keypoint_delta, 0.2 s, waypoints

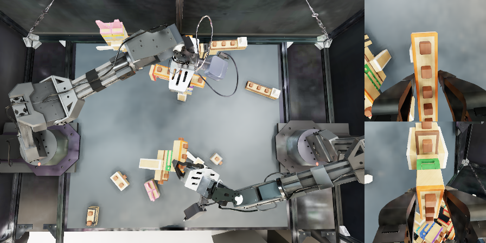R 2 689 -49, -69 64 34, -62 -76 17, 31. L 19 652 212, 16 99 -5, -25 -1 -97, 31. Camera 850, 2 99 11, 100 -2 0

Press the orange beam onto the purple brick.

R500500500481477505519523494 L500503500509500530493500470
